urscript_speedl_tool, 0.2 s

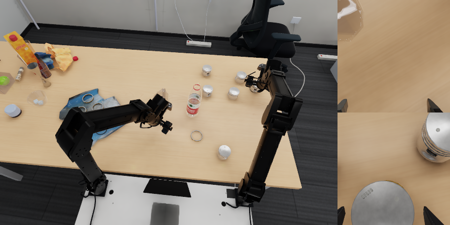R 496 823 703, 17 82 54, 95 0 -30, 72. L -37 816 462, 24 91 34, 82 0 -57, 72. Camera 867, 1 84 54, 100 -1 0

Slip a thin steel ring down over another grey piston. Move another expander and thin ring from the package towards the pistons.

speedl(in_tool([0.004, -0.047, -0.115, 0.16, 0.07, -0.18]), a=5) # right
rq_move(46) # right
speedl(in_tool([-0.023, -0.085, -0.016, 0.06, 0.01, -0.18]), a=5) # left
rq_move(45) # left
